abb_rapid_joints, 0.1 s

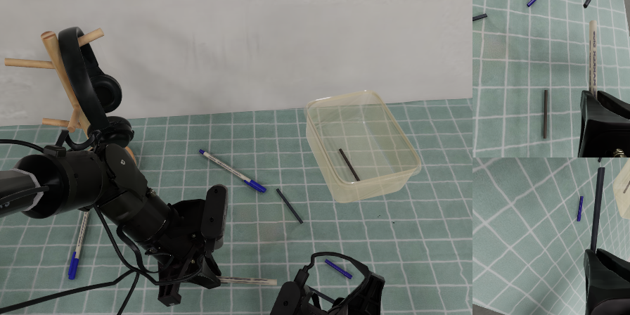R joints 78 101 -44 -46 54 52, 175 -93 104, 51 -27 -82, 70 -42 58, 4. L joints -21 104 -52 -40 53 99, 228 90 104, -22 -49 -84, -97 8 21, 8. Camera 35 38 641, 60 2 -80, -1 -100 -4
T_ROB_R: MoveAbsJ [77.9,101.1,-43.6,-45.9,54.0,51.7], vmax, fine, tool0;
T_ROB_R: g_MoveTo 4.0;
T_ROB_L: MoveAbsJ [-21.5,103.6,-52.0,-40.2,52.8,98.8], vmax, fine, tool0;
T_ROB_L: g_MoveTo 7.7;

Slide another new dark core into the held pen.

T_ROB_R: MoveAbsJ [78.2,100.2,-44.7,-46.1,55.3,51.7], vmax, fine, tool0;
T_ROB_R: g_MoveTo 0.0;
T_ROB_L: g_MoveTo 0.0;
